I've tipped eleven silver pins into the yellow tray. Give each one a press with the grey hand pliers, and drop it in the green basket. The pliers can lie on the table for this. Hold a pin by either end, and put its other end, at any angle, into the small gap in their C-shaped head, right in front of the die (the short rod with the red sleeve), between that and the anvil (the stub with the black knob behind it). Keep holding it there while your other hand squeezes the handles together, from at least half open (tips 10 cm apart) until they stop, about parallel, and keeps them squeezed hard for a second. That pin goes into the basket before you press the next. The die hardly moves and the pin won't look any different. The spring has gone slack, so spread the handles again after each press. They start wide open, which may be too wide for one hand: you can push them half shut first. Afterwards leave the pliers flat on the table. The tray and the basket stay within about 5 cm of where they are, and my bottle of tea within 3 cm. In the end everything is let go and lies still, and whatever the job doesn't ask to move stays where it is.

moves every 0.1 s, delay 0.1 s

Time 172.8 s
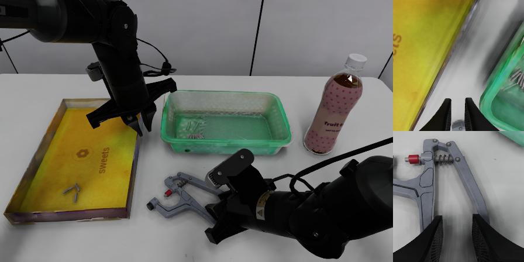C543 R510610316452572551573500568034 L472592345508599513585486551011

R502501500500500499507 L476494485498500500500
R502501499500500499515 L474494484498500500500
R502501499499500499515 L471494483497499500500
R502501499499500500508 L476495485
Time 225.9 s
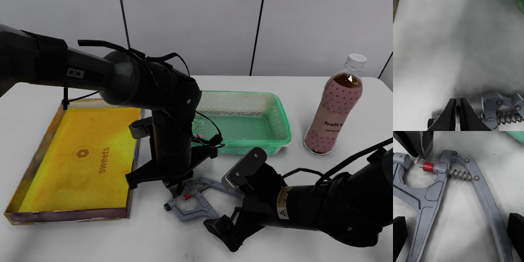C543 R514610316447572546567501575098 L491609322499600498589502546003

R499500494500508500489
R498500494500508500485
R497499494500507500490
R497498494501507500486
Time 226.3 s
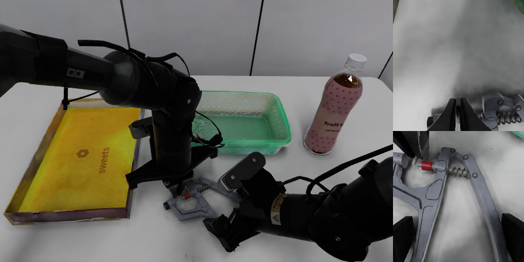C543 R513611314452572550573501568080 L491609322499600498589502546003

R497498494501507500490
R497498494501507500487
R497497495501507500491
R498497497501505500488
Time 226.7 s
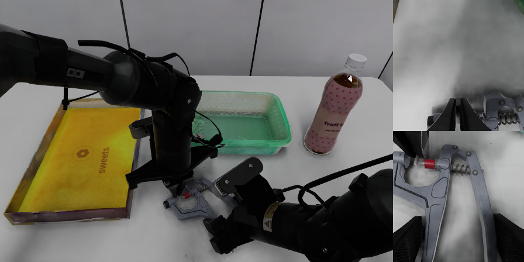C543 R512611312457573553579501562063 L491609322499600498589502546003

R499497499502503500492
R500497500502501501495
R499496501
R499496501
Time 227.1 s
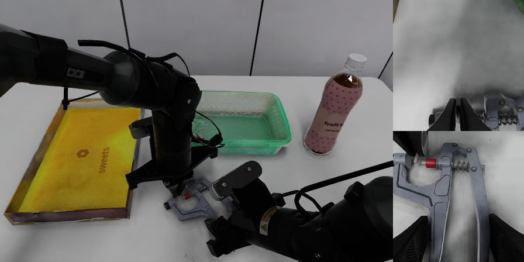C543 R512611311459573555580501560055 L491609322499600498589502546003

R500496501
R499497501501500501460
R499497501501500501460
R499497501501500500460
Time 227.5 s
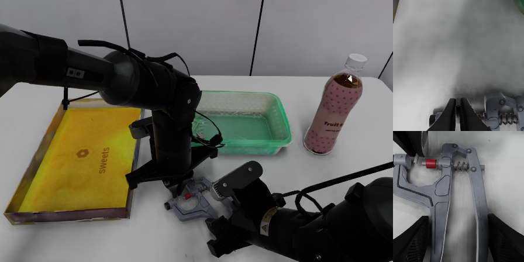C543 R512611311459573555580500560053 L491609322499600498589502546003

R499497501501500500460
R499498501501499500460
R499498501
R499498501
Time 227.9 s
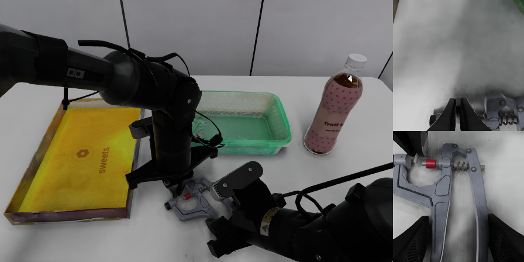C543 R512611311459573555580500560053 L491609322499600498589502546003

R499498501
R499498501
R499498502
R499498501
R499499501
R499499501
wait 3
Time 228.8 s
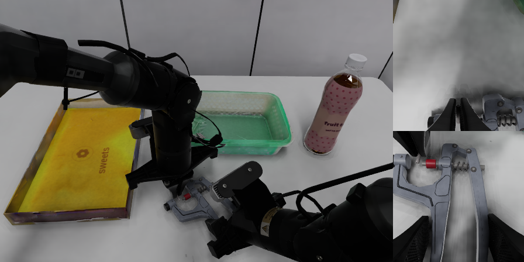C543 R512611311458572555580500561053 L491609322499600498589502546003

hold
R500499501500501501515
R499499501500501501515
R499499501500501500513
R501503499
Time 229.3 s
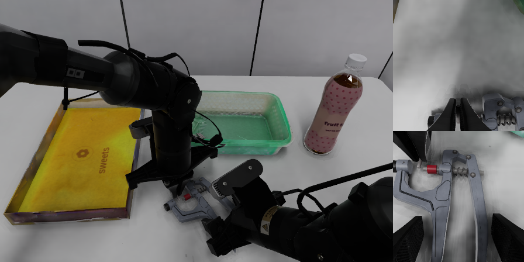C543 R512609312457571556580500560067 L491609322499600498589502546003

R502505498
R502505497
R502504497
R502504498
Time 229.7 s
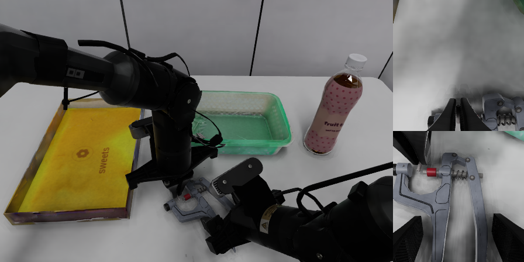C543 R512609312458571557580500560067 L491609322499600498589502546003

R501504498
R501504498
R501503498
R500502499
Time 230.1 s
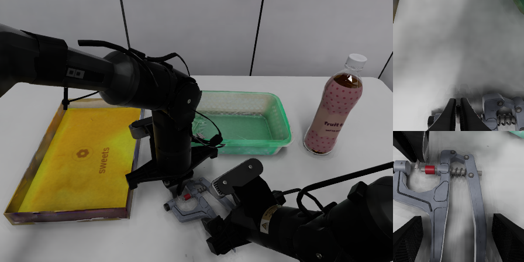C543 R512610312458572556580500560067 L491609322499600498589502546003

hold
hold
hold
hold
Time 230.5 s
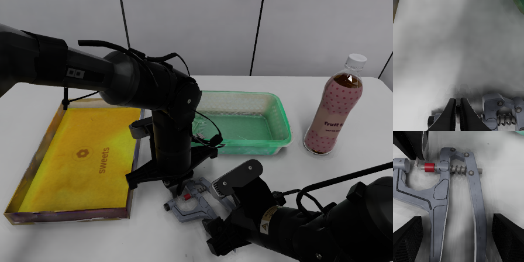C543 R512610312459572556580500560067 L491609322499600498589502546003

hold
R499493500 L501487504502500499498
R500487500 L501473507503500498498
R500484499 L503461512506500496498
R500483499 L504452517508500495498
R500485499 L503452518508500495498
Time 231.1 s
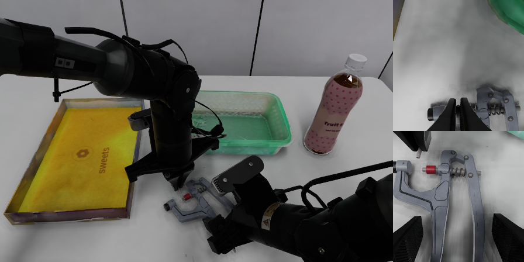C543 R513607311459573555580500560067 L492601324502600503589497546003

R501489498501502501500 L504463527508500495498
R502492497501504501500 L505473536508500495498
R503495497501506501500 L506480544508500495498
R503496498501505501500 L503488533505500497498
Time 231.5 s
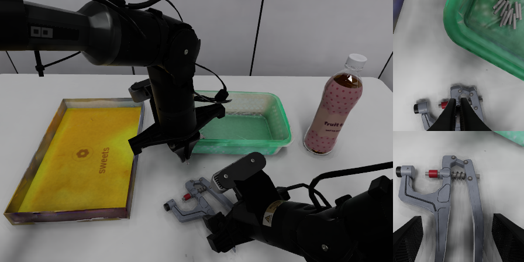C543 R513605310461573556582500557067 L496591334509599512588486546003

R503496499501504501460 L503494532505501498498
R503496500501503501460 L503497536505501497498
R503496500502502501460 L506497543506501496498
R503496501502502501472 L504497534505500497498
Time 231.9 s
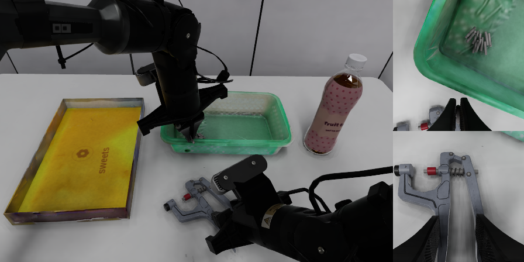C543 R513606310463573557584501554021 L498591345512598518588481544003

R503496500502502501485 L504502534505500497498
R503497500502503501500 L505507536506500496498
R504498500502503500500 L507511540507501495498
R505499499502503500500 L507520535506500496498
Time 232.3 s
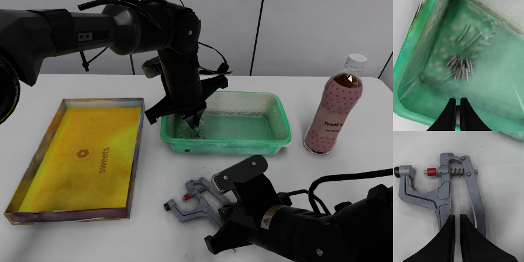C543 R513605309463573558585501552003 L500595356515596523587477543003

R505499499502503500500 L505527529505500496498
R505500499502503500500 L503522520503500497498
R505506500 L503510512503500498514
R505512500 L502499509503500498513
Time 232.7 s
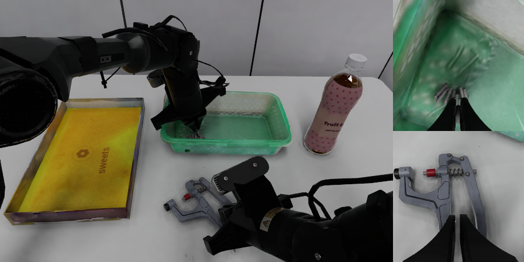C543 R513605309465572560586501550003 L500604361515596524587475543005

R505515500 L502490508503500497509
R503515500 L502487507502500497500
R502509500 L501484506502500498500
R502503499 L501483506
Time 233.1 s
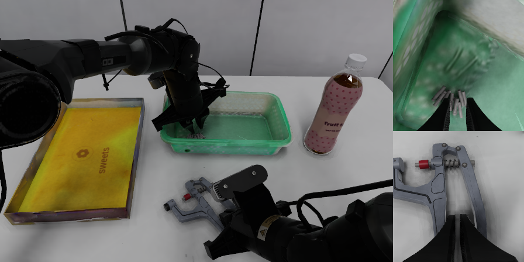C543 R513610309466572560587500549003 L501603362516595526586473543014

R506499501501496500500 L499482504
R510499502501492500500 L499481503
R512499504501489500500 L499480503
R512497505501489501500 L499478503
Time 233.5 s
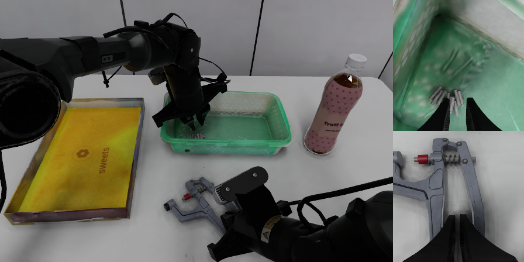C543 R515611310462573557583500555003 L501601362516595525587474543014

R511496506501488501525 L499476503
R511496506501488501525 L499475502
R508497503501492501528 L498474501
R505498500500496501516 L498474500
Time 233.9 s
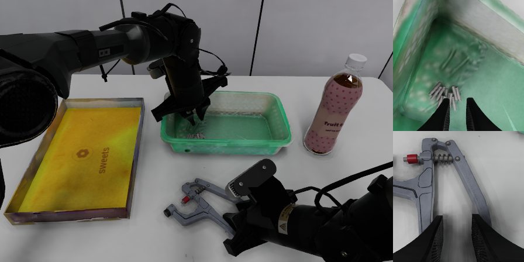C543 R518611312455572552575500566034 L501597362516595526586474543014

R503497499500499501522 L497476498
R503497499500500501515 L496476497
R503497499500500501508 L495479495
R503498498 L494482493
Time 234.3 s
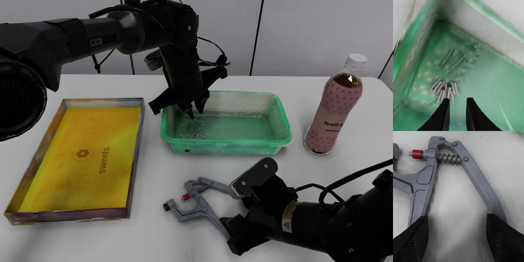C543 R518611312454572552575500566055 L500592362517595527586473543014

R502498498500500501493 L494485492
R501499499500500501493 L494486493
R501494501 L495486494
R500490501 L496485495
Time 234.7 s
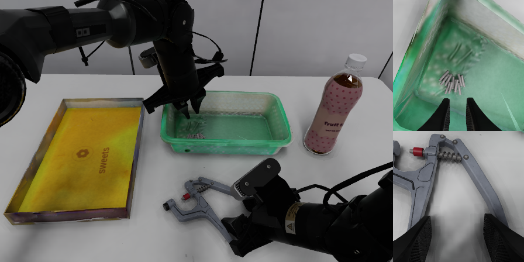C543 R519610312454572551575501566050 L497590358516596525587475543014

R500487500 L497485496502500498500
R501488499 L497485497502500498500
R504488495 L498486498503500498500
R506489492 L499487499503500497500
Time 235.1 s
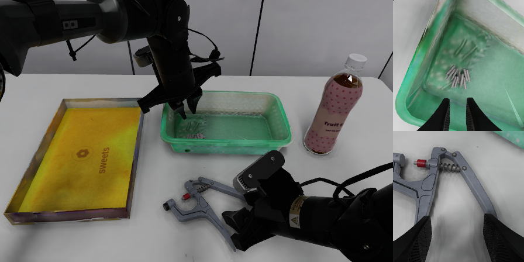C543 R519605312453571552575501566050 L496588356515596525587475543014

R507491491 L500488500503500497500
R506496492 L501489501502501498500
R505497493 L501490501
R505497494 L500490501
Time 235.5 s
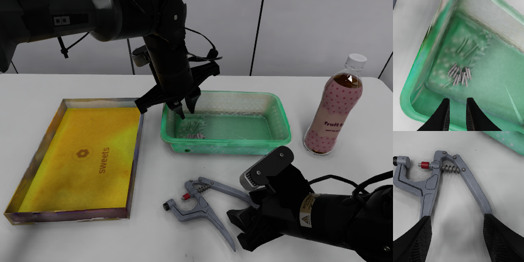C543 R520602310453571552575501566050 L495587355516595525587474543014

R505496493 L500490501
R505496493 L500490500
R506497493 L500490500
R505497494 L500490501
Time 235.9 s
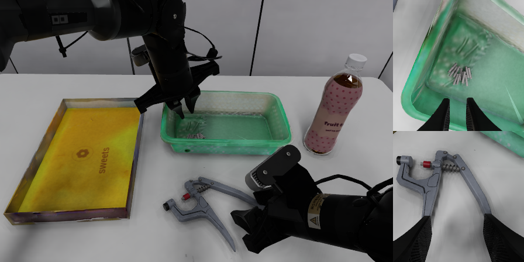C543 R522599308453571552575501566050 L495587355516595525587474543014

R504499496 L501490501
R502501497 L501491501
R501502498 L501491502
R501502498 L501491502
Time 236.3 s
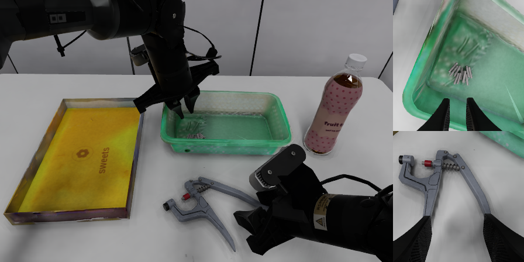C543 R522599308453571552575501566050 L495586355516595525587474543014

R501502498 L501492502
R501502498 L501494501
R501502499 L501497501
hold
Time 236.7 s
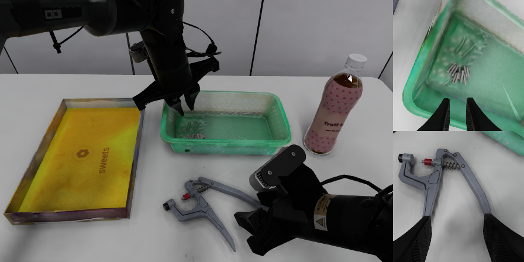C543 R523599308453572552575501566050 L495585355517595526587473542014

hold
hold
hold
hold
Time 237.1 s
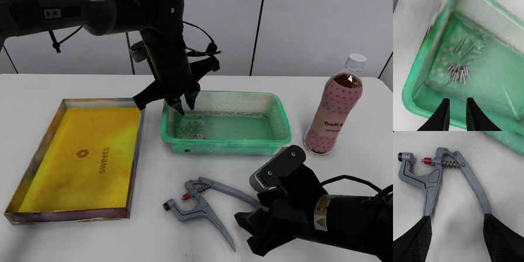C543 R523599307453572552575501566050 L495584355517595526587473542014

hold
hold
hold
hold
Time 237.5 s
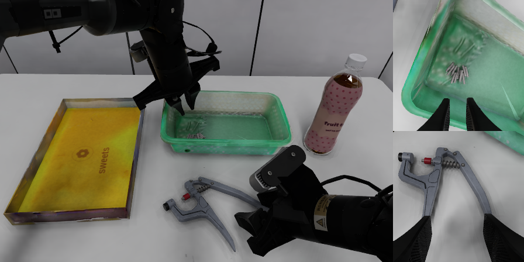C543 R523599307453572552575501566050 L495584355517595527586473542014

hold
hold
hold
hold
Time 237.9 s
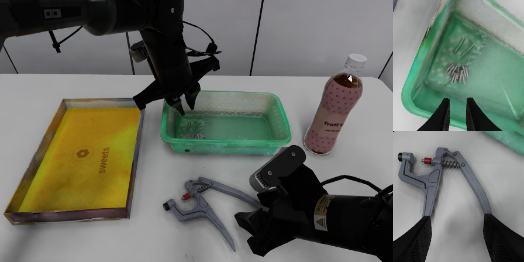C543 R523599307453572552575501566050 L495584355517595527586472542014

done
